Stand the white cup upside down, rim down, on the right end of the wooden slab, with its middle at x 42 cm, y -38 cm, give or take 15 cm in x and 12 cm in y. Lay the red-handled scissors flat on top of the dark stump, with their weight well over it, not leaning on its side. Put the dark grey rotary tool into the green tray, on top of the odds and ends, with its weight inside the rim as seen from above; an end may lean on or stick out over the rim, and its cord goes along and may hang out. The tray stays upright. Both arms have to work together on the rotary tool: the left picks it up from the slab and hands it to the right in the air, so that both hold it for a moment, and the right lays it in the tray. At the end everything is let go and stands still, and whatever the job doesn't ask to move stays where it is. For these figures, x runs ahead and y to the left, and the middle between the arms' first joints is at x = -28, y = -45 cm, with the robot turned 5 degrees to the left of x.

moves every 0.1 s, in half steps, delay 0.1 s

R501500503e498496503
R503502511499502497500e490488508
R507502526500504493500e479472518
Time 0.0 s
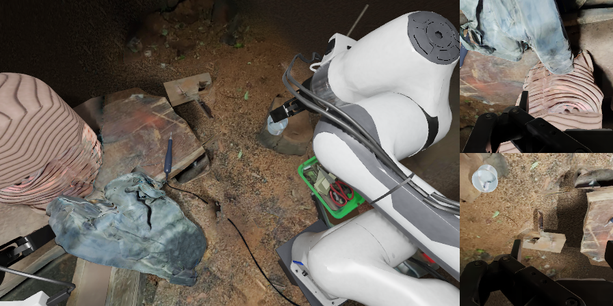C565 R539623342477590537415499448088e603573209 L405620260474588540415498448087e495575140

R512504545499508490500e464454534
R517504567499510483500e448436550
R523508587498514477500e432418571
R524514605497516475500e419406593
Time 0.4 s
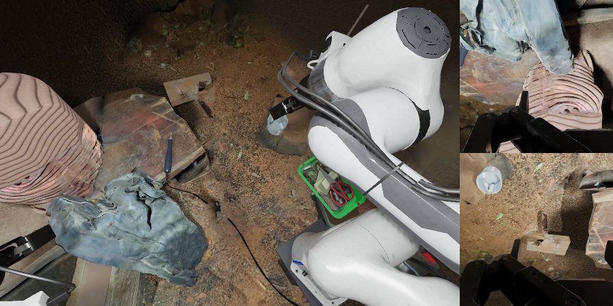C565 R540624347482591537413503450088e599568214 L405620260474588540415498448087e495575140

R522524620495516471500e407400616
R521536633493514470500e400400638
R520550646491512469500e397406662
R517568654490512470500e396418683
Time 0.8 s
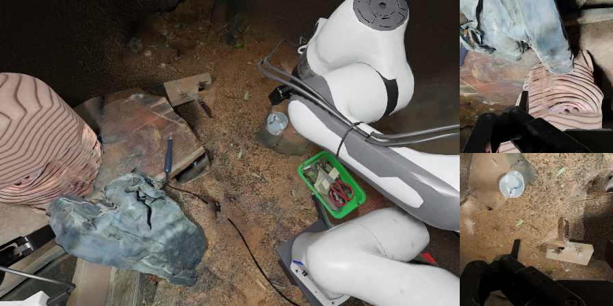C565 R544629362496593536411513456088e588556228 L405620260474588540415498448087e495575140

R516588660489510472500e400434702
R515608662486508473500e405452717
R513628661484506476500e415474727
R511646657485504479500e427498735
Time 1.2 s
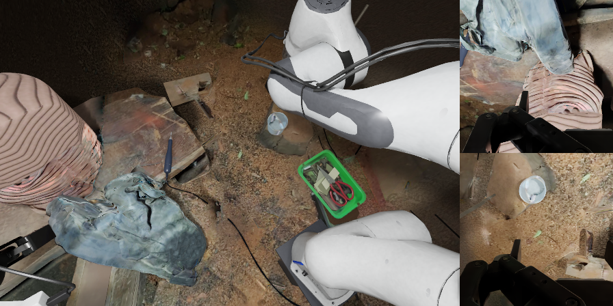C565 R547644382509595530412522458088e576549254 L405620260474588540415498448087e495575140

R509664649484502483500e442522737
R508682639484502488500e454546733
R507694625484502492500e468566725
R507700610484500495500e481584712
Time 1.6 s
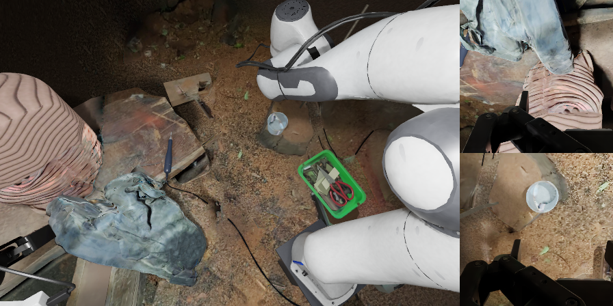C565 R549669398516596521413524457088e569552284 L405620260474588540415498448087e495575140

R505702595487500499500e495598697
R503700579487500502500e505608677
R498692564488502504500e513614657
R496680552489502507500e519614636
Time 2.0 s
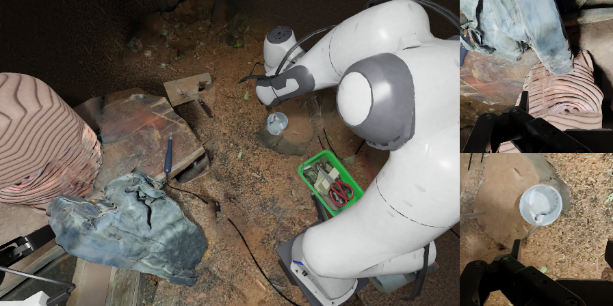C565 R550700407517598512413520454088e568564309 L405620260474588540415498448087e495575140

R494662541490502508500e521610614
R494640532493504507500e523600592
R494616525496504507500e521586572
R493586522499502506500e519568552
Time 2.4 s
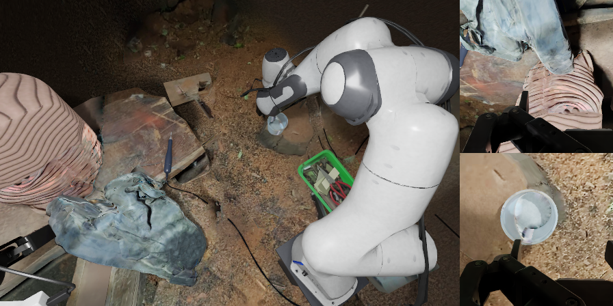C565 R550723409513599506412514454088e570578324 L405620260474588540415498448087e495575140

R495556520500502504500e514548535
R496526521e511528521
R497506520
R497496517
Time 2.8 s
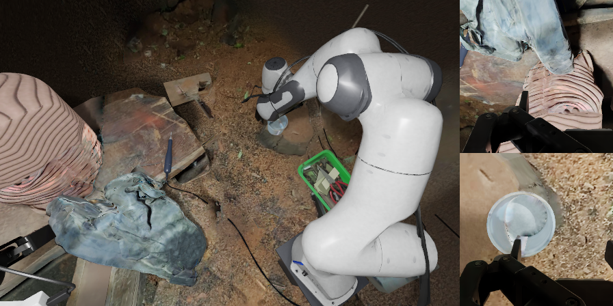C565 R550731410511599504412512455088e571584329 L405620260474588540415498448087e495575140

R499494513
R501496510
R502498508
R502498508
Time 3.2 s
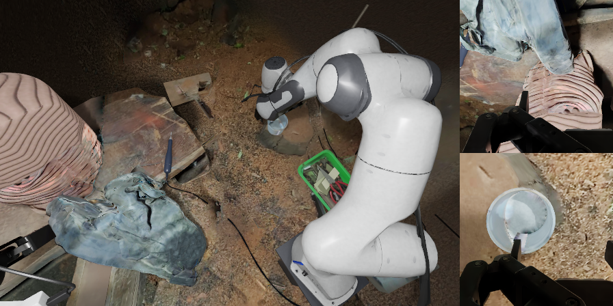C565 R549730410511599505412512455088e571584329 L405620260474588540415498448087e495575140

R502498508
R501500506
hold
hold
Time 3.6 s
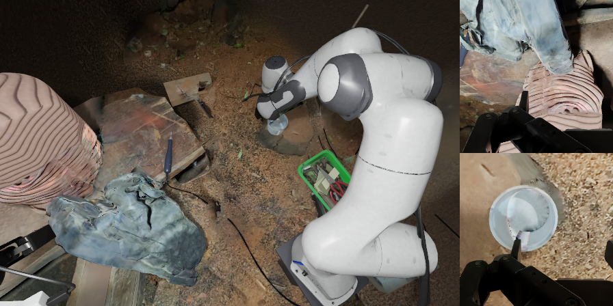C565 R550730411511599506411513455088e572584329 L405620260474588540415498448087e495575140

hold
hold
R502522501500500500479
R506544501500500500479
R509564501500500500462
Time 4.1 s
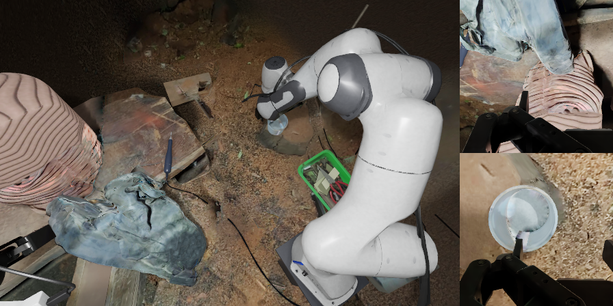C565 R550732411511599505412513455074e572586330 L405620260474588540415498448087e495575140

R512578503500500500472
R510562506502500501481
R508556510502500501482
R506548513503500499491
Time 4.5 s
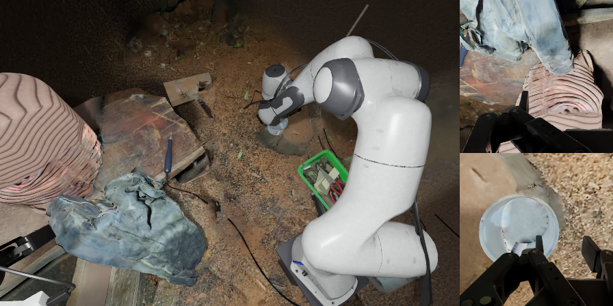C565 R551742410511599504411511455045e573592334 L405620260474588540415498448087e495575140

R506542513503498499492
R504532512
R504528509504498498495
R504524509504498498495
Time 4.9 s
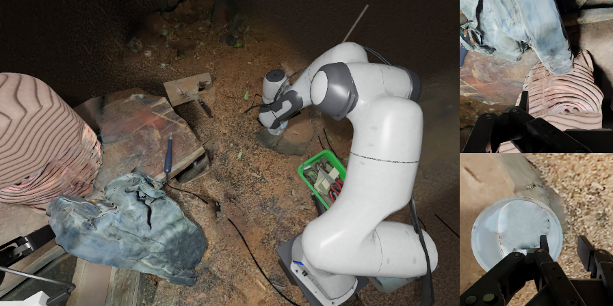C565 R552747411510599504411511455035e573596336 L405620260474588540415498448087e495575140

R504522509
R504522509
R504522509
R502522508
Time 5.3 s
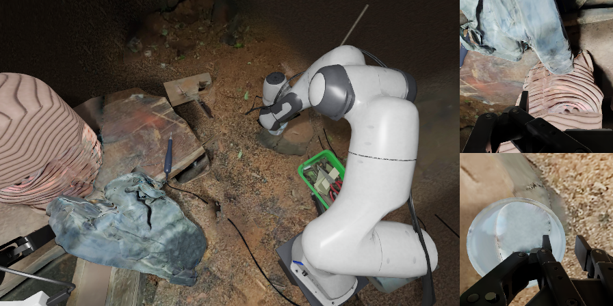C565 R552750411510599504411510455031e573599337 L405620260474588540415498448087e495575140

R502518508
R502512508
R502506508
R503502507
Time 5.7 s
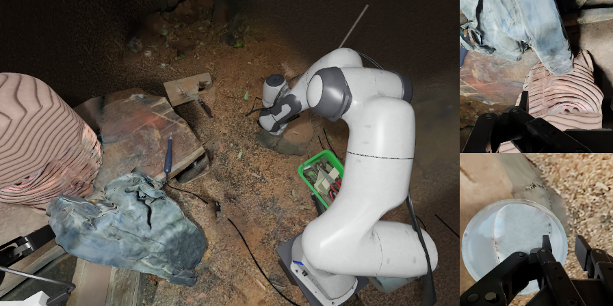C565 R552752411510599504411510455031e573601338 L405620260474588540415498448087e495575140

R501500506
hold
hold
hold
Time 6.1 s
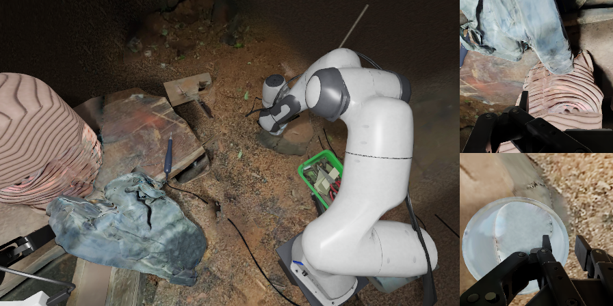C565 R552752411510599505411511455031e572601338 L405620260474588540415498448087e495575140

hold
R502500501501500498468
R500500500501500498468
R500498500500500500472
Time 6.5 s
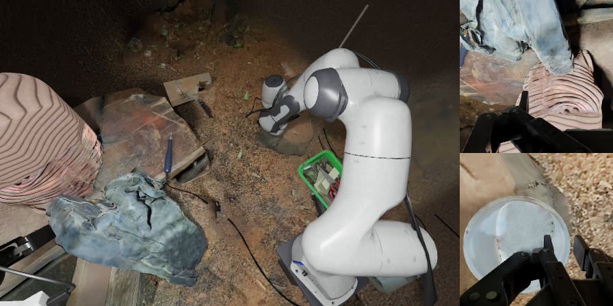C565 R552753412511599505412512455018e571601338 L405620260474588540415498448087e495575140

R500498500500500500481
R500498500500500500491
hold
hold
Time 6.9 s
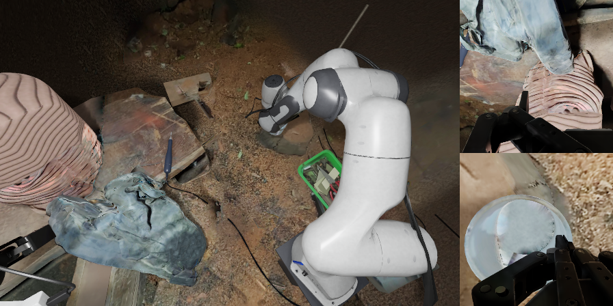C565 R552753412511599506412513455003e571600337 L405620260474588540415498448087e495575140

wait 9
R490456494
R477412488
R465372476495502508497
R457346459491502515497
R461342441480502528497
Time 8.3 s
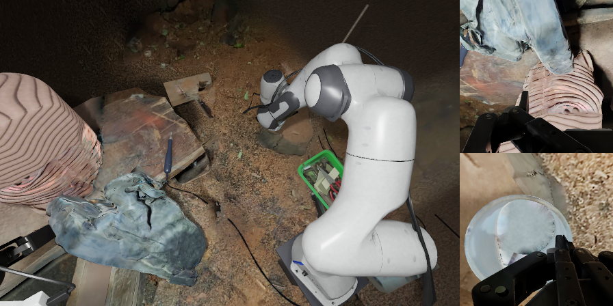C565 R546741414508599507411510456003e573594334 L405620260474588540415498448087e495575140

R470348432475500536497
R479366431474500542497
R483382433473498547497
R479394435475498548497
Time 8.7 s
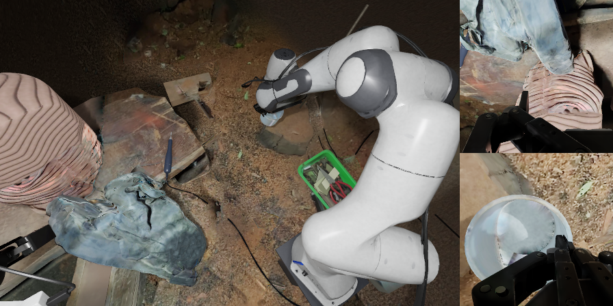C565 R541721409488599498410488458003e583582327 L405620260474588540415498448087e495575140

R472400438476498551497
R468400442476498551497
R464398445476496551497
R463394449478496550497
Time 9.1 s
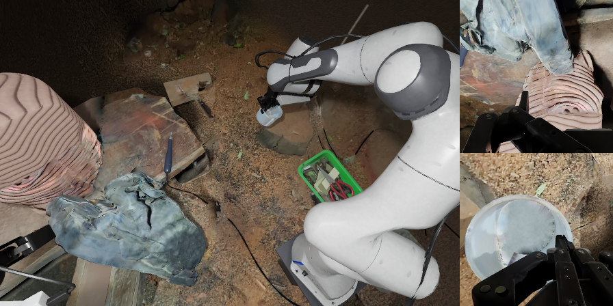C565 R537708403464592487415462463003e595578321 L405620260474588540415498448087e495575140

R463392453480496551497
R462392455479498553497
R464392456481498554497
R462392460480498556497
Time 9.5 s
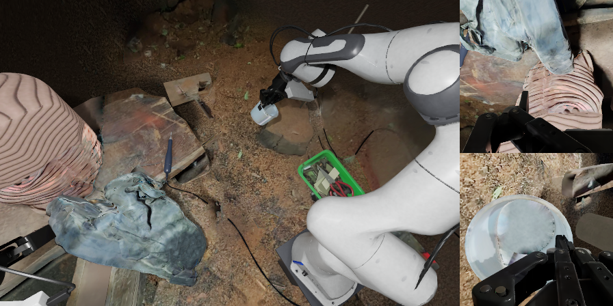C565 R531694397444580478426440469003e603577317 L405620260474588540415498448087e495575140

R462392462481498557497
R460390466480500558497
R462386470482500559497
R463382472482500559497
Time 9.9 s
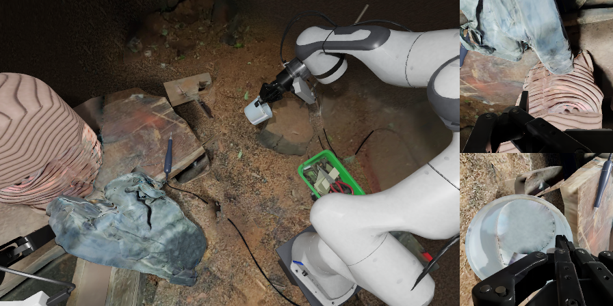C565 R526681391426561471442421478003e611579314 L405620260474588540415498448087e495575140

R464380475484500560497
R465376476484500560497
R467374477484502560497
R470374477484502560497
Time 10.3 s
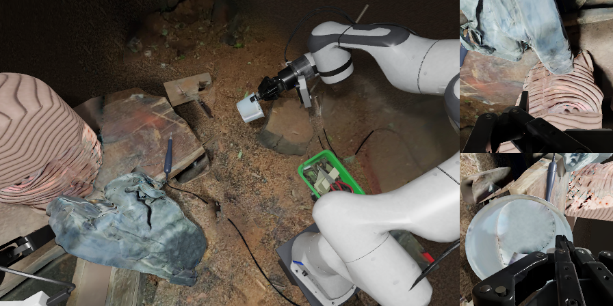C565 R520668387413538467464407489003e619584312 L405620260474588540415498448087e495575140

R473372476484502560497
R475374473485502559497
R476372471485504559497
R486400477490504546497
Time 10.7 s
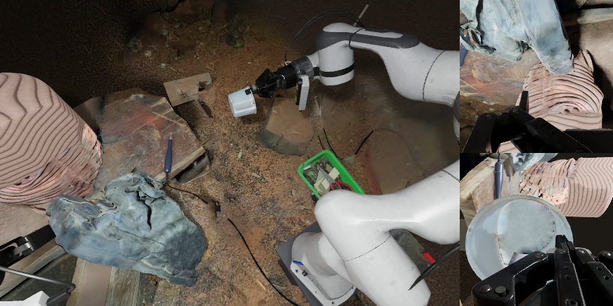C565 R514654384406512467488401500003e625590311 L405620260474588540415498448087e495575140

R498428485497502531497
R508450491502500520497
R512458496505500515497
R511460497507500511497
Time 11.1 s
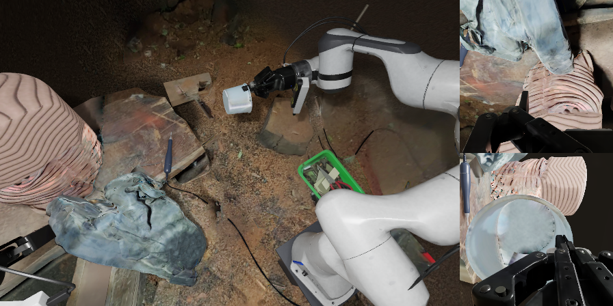C565 R512650382406502467497400504003e628593311 L405620260474588540415498448087e495575140

R511460497506500509497
R513460498506500509497
R513462498506500509497
R513462498506500509497
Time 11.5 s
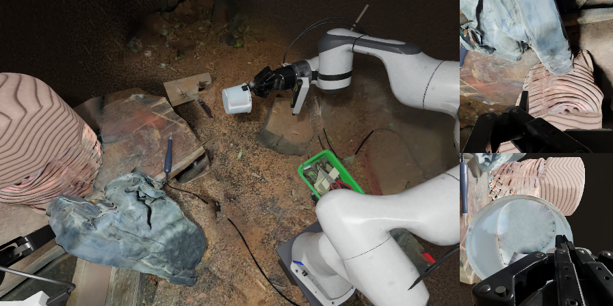C565 R512650382406501467498400503003e628594311 L405620260474588540415498448087e495575140

R513464498506500509497
R513464498506500509497
R513464498506500509497
R513464498506500509497
R513464498506500509497
R513468498505500508497
R510480499
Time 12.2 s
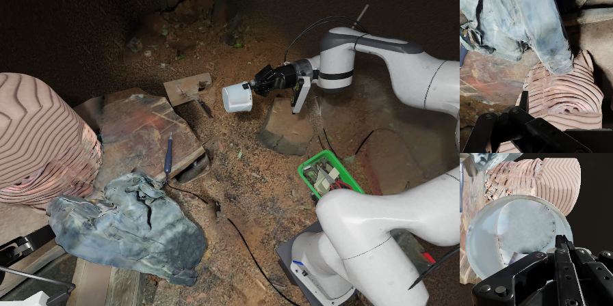C565 R513646382406499467501400502003e629594310 L405620260474588540415498448087e495575140

R506492499
hold
hold
hold
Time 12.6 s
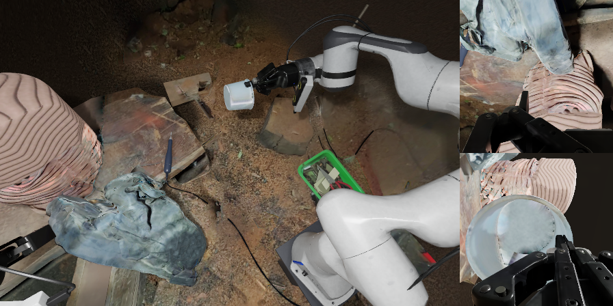C565 R514645382406497467502400501003e629593309 L405620260474588540415498448087e495574140

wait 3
L502500504e497498501
L508504510500502496500e492492502
L518508521502506489500e483484508
L532512536503510480500e470472514
L546516555504516472500e454458521
L560518570503520464500e440446529
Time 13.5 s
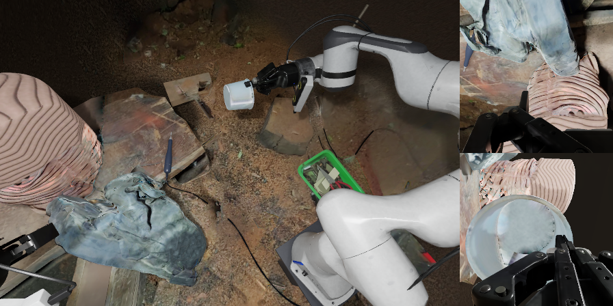C565 R514645382406498467502400501003e629593309 L408622263480589542414504449087e493572141

L570516584502524459500e425436538
L581516593503526453500e414428550
L590514601504528448500e407424562
L598512608504528444500e401422575
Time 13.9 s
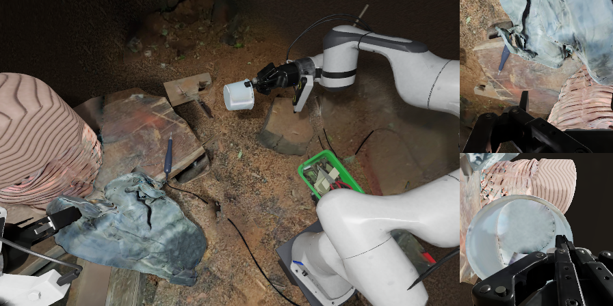C565 R514645382406498467502400501003e629593309 L419626274503589546412524459087e485565146

L605510615504528441500e399424590
L610506622505528439500e398426604
L613504629505528439500e400430619
L617502634506526438500e405436634
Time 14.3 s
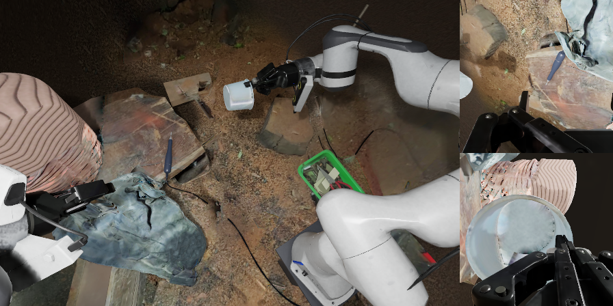C565 R514645382406498467502400501003e629593309 L436628290534582547419550471087e474556158

L617502638507522439500e412446645
L616504643509520440500e422456656
L614506646508516441500e434466664
L610510649509514444500e446478671
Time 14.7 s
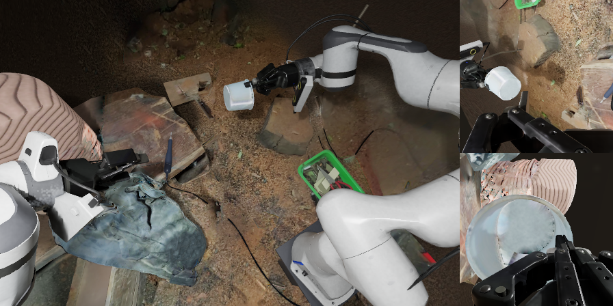C565 R514645382406498467502400501003e629593309 L454629309560565547436574480087e463549176

L605516650511510448500e458490674
L600522649512506451500e470500674
L597528647511502455500e483512671
L592534644514498459500e496522665
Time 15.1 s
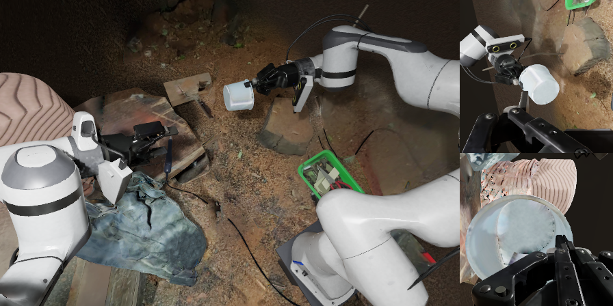C565 R514645382406498467502400501003e629593309 L471633329576544548457589485087e458548198

L586540638513496464500e506532657
L583544632513494468500e514538648
L577550623512492472500e523544637
L570552614514492478500e532548626
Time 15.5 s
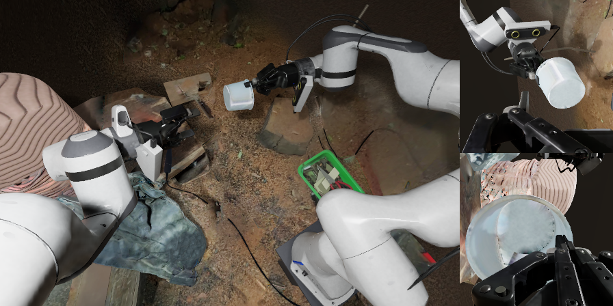C565 R514645382406498467502400501003e629593309 L484639347580527553475596488087e459552218

L562552605513490482500e536550612
L553550592514490485500e538550599
L544546581512490489500e536548586
L538540568511492490500e536544572
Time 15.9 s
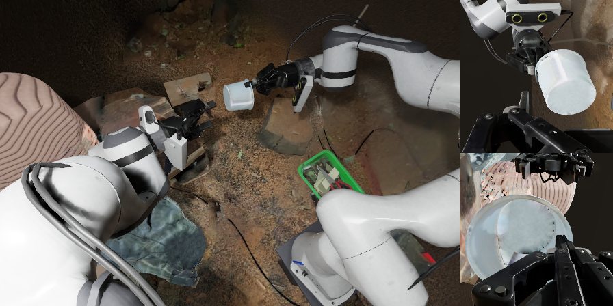C565 R514645382406498467502400501003e629593309 L493648359578518559484598491087e464558232

L531532557510494492500e531538557
L524524545510496495500e526532545
L515512533508496498500e519522530
L507502523506498499500e513514517
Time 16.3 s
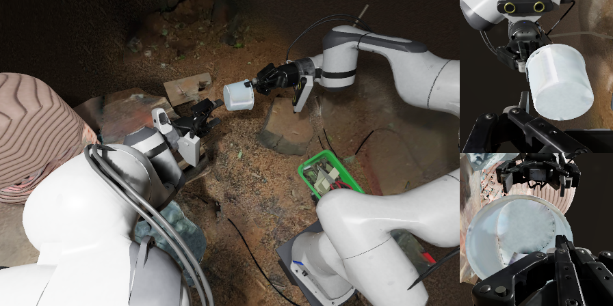C565 R514645382406498467502400501003e629593309 L497654365577514562487599493087e467562239

L503494514
L501490510
L502490508
L503490507
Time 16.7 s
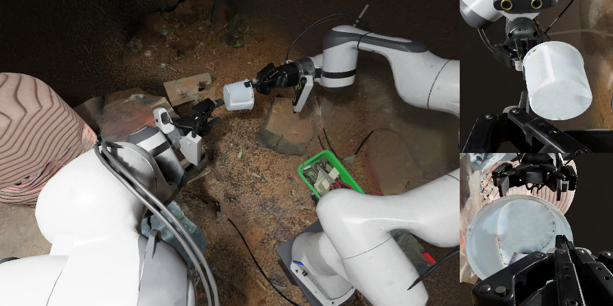C565 R514645382406498467502400501003e629593309 L497654366577514563487599494087e468563241

L505492508
L504494505
L504496505
L502496504
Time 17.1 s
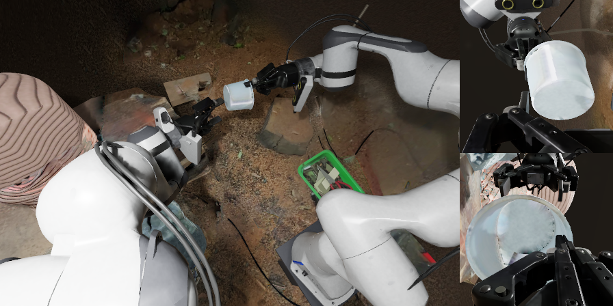C565 R514645382406498467502400501003e629593309 L497654367577514563487599494087e468563241

L502496504
L502496504
L502496504
L502496504
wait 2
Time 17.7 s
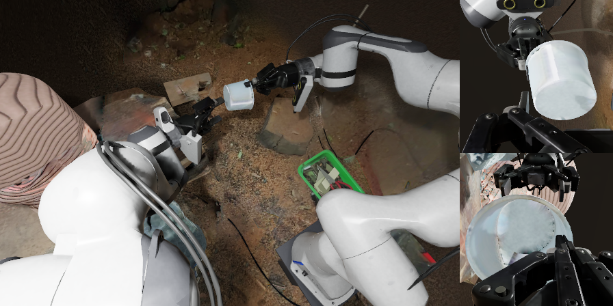C565 R514645382406498467502400501003e629593309 L498653367577513563488599495087e468564241

hold
hold
L517504511
L535510524
L544514535
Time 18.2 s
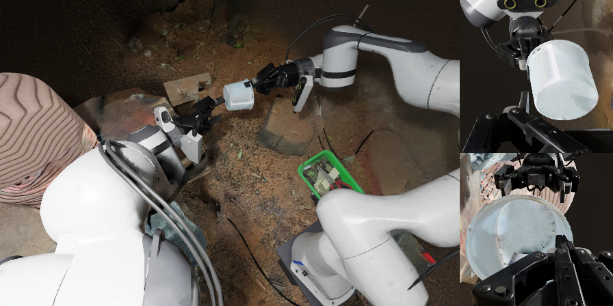C565 R514645382406498467502400501003e629593309 L499653368577512563488599495087e469564242

L545518542
L532518536
L515514537
L501512536
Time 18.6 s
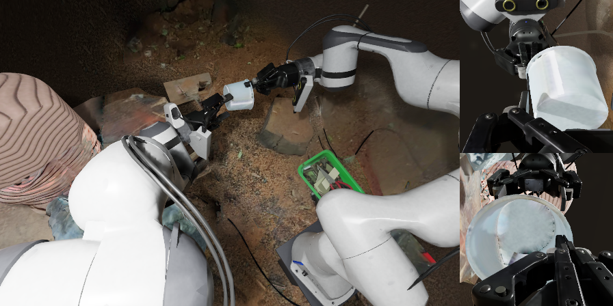C565 R514645382406498467502400501003e629593309 L505654372578511562489599497087e472567245

L497508536
L494506529
L492506528494496501500
L490504527496496500500
